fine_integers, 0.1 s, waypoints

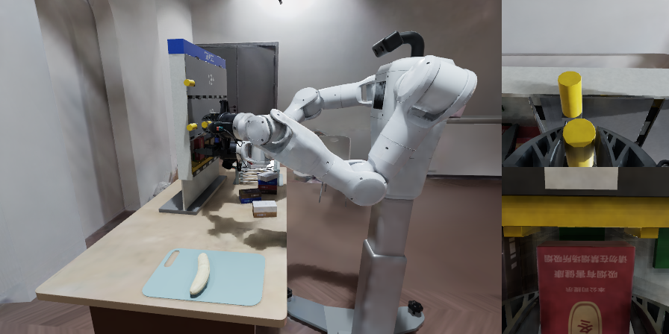R 700 -74 244, 100 1 0, -1 100 0, 55. L 609 92 356, 86 -50 -1, 0 -1 100, 20. Camera 317 903 447, 17 -95 -27, -98 -17 0
70006,-7360,24402,-97,15673,110,5489,60910,9244,35649,14194,8148,8139,2004

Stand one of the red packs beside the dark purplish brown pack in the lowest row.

70410,-7507,24117,-47,15916,15,4770,60914,9212,35675,14161,8198,8169,1612
